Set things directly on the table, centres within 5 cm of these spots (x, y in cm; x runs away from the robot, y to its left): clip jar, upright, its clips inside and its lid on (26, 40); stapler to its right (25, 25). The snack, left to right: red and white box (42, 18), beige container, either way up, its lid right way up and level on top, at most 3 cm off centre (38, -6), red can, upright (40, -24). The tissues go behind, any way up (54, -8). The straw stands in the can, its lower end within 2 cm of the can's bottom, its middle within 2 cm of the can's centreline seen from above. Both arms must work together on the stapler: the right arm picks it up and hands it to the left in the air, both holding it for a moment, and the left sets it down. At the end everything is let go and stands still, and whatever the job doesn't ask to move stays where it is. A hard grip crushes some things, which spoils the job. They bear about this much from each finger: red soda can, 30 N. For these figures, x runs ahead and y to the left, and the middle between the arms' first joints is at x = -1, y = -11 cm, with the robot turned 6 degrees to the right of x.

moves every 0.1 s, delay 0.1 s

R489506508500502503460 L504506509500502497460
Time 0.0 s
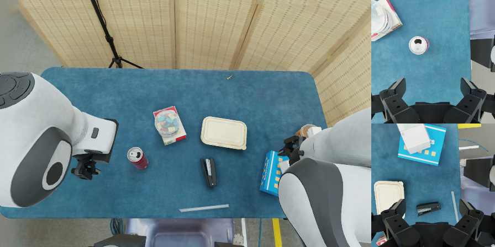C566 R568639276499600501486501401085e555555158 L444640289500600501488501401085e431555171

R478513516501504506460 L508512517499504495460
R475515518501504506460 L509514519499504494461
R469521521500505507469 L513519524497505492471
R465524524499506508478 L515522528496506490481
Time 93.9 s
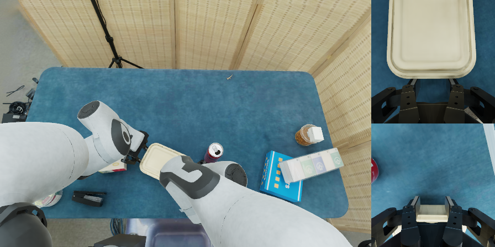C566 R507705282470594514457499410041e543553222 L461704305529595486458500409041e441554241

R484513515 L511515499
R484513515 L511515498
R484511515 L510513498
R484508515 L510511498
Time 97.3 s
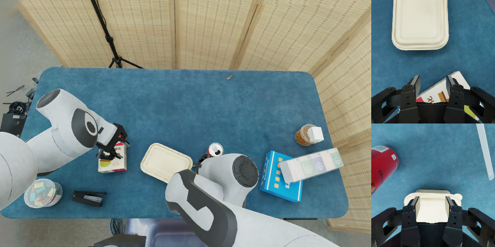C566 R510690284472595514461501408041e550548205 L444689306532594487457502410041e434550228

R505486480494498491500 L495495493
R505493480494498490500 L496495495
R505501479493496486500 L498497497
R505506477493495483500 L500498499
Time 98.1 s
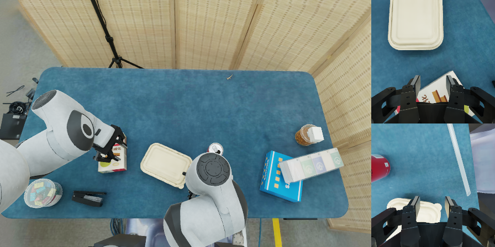C566 R511688273497600501474501403041e550547196 L443687304531594486458501409041e434549225

R500513481494492475500 L500502501
R500514482494493475500 L500502501
R500514483495493475500 L500502501
R500515483496493475500 L499502501
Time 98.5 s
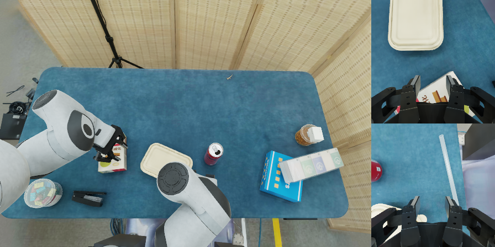C566 R511691266522598497486501401041e547548199 L443687303531594486458500409041e434549225

R499515484497493474500 L499502501
R498515485498492474500 L499502501
R497514486499493476500 L500502501
R496513488500494478500 L500502502
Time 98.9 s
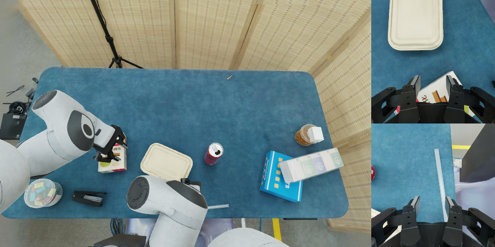C566 R511695259545589498496499400041e545550210 L443687303531594486458500409041e434549226

R497512491501495481500 L500501502
R498509496502497486500 L500500502
R499507499503498488500 L500500503
R501506500503498489500 L500499503
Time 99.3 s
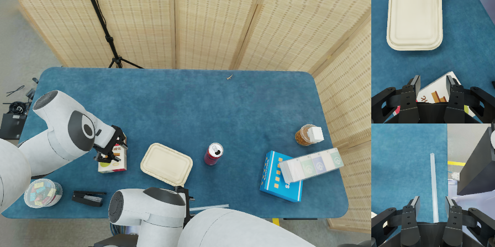C566 R510698255558581499503497400041e541553221 L443688303531594485458500409041e434549226

R502505500504497488500 L500499503
R501506499504496487500 L500500502
R501506499505496487500
R501506502504498490500
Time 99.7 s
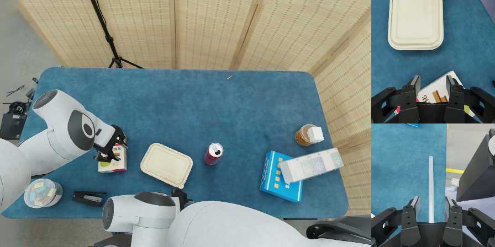C566 R510698252565576502506497400041e539556226 L443688304531594486458500409041e434549226

R501505505504499493500
R503503508504500495500
R504501510505501496500
R504500510505501496500
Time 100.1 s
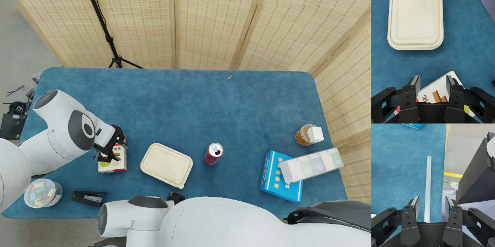C566 R509700251568573503508496400041e537558229 L443688304531594486458500409041e434549226

R504500509505500496500
R503501507504500497500
R501502504502500498500
hold
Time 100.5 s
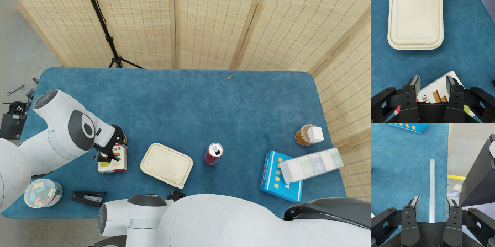C566 R510700253570571505508499400041e536559230 L443688304531594486458500409041e434549226

hold
hold
hold
hold
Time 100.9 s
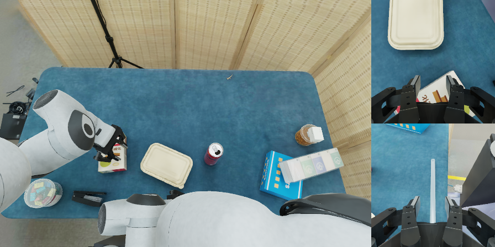C566 R510700253571571505508500400041e535560231 L443688304531594486458500409041e434549226

hold
R501506499500500500491
R501512499500500500491
R501515499500500500494
R500518498
R498518498
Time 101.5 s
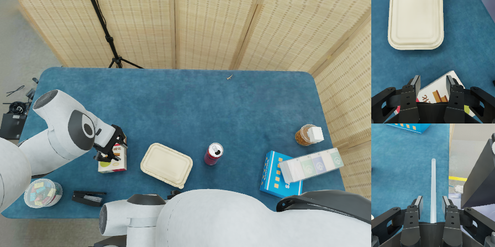C566 R511702254571570506508500400032e535561232 L443688304531594486458500409041e434549226

R497517499
R496516499
R496514499
R495513499
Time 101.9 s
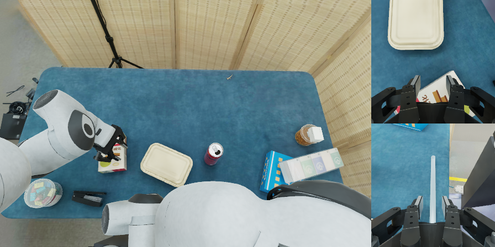C566 R511705253572569506508500400032e533563236 L443688304531594486458500409041e434549226

R495513499
R495511499
R496509499
R496507499
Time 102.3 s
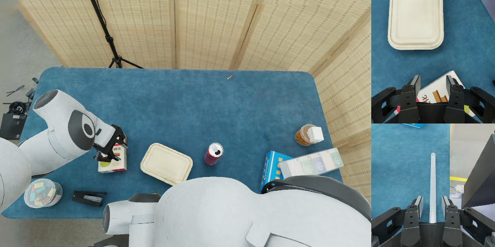C566 R511707253572569506508500400032e532565237 L443688304531594486458500409041e434549226

R496505499
R496504499
R496504499
R497504499
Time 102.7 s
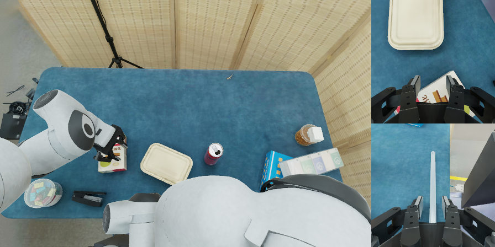C566 R510708253572569505508500400032e532565238 L443688304531594486458500409041e434549226

R499503499
hold
hold
hold
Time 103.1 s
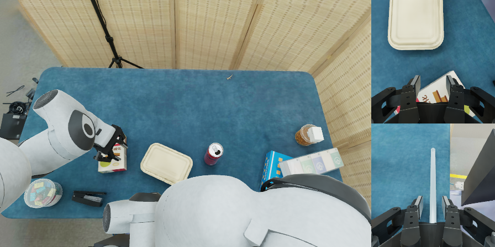C566 R510709253571571505507500400032e532565238 L443688304531594486458500409041e434549226

hold
hold
R501499499500500500468
R501499500500500500468
R500499500500500500472
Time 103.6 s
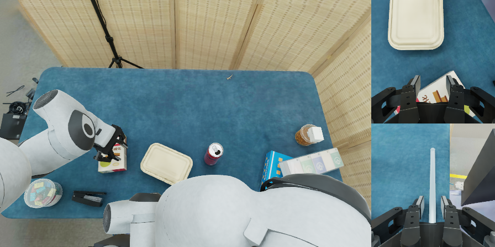C566 R510709253571571505508500400024e532565238 L443688304531594486458500409041e434549226

R500498500500500500480
R500498500500500500489
R500498500500500500491
R502483503500500503491
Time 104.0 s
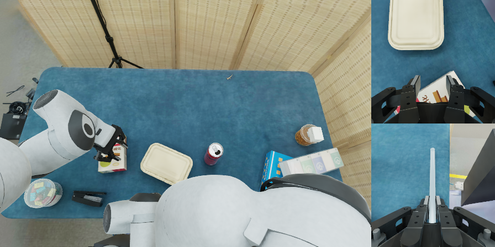C566 R510709253570571505508500400009e533564237 L443688304531594486458500409041e434549226

R504467505500500506491
R510452512500500514491
R516440518499499520491
R523435524499499524491
R530433527501498525491
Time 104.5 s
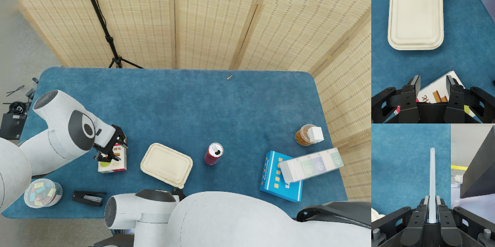C566 R509701256559580502505499400009e539557225 L443688304531594486458500409041e434549226

R532435527502497526491
R532438526503496526491
R530441525503496527491
R527443523503497527491
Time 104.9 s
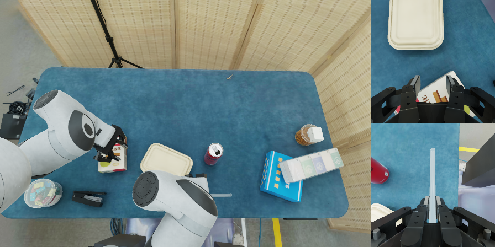C566 R515683265536593501504499400009e548548193 L443688304531594486458500409041e434549226

R523446520502497528491
R519447519501497529491
R516449518500496529491
R515449518500496529491
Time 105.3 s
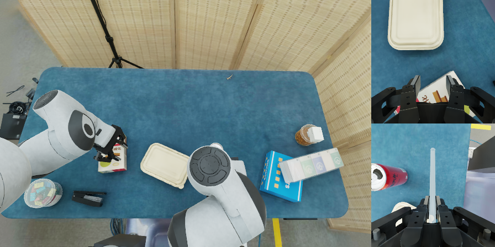C566 R523667274510599503504503400009e557549174 L443688304531594486458500409041e434549226

R514450516499496529491
R512448516498496529491
R509446518498496529491
R508444520498495530491
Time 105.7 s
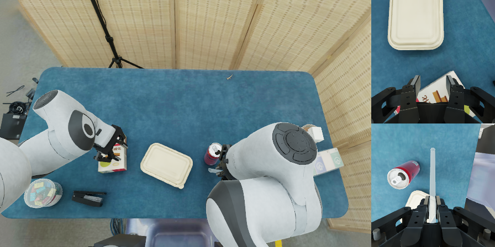C566 R530654281482598505502505400009e565551168 L443688304531594486458500409041e434549226

R507443521499495530491
R508443522499495530491
R508443523499495530491
R508443525499495530491
